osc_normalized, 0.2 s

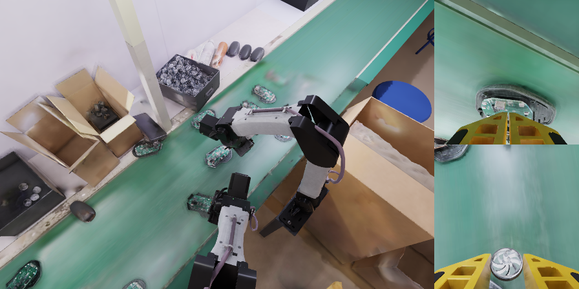R 296 -250 68, 2 -52 -85, -99 11 -10, 24. L 212 -7 27, 41 4 -91, -42 90 -15, 0. Camera 80 115 811, 33 -34 -88, -72 -70 0

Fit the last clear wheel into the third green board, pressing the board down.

[0.016, 0.125, 0.016, 0.095, -0.001, 0.076, 0.60, -0.001, 0.000, -0.016, 0.003, 0.002, 0.000, 1.00]
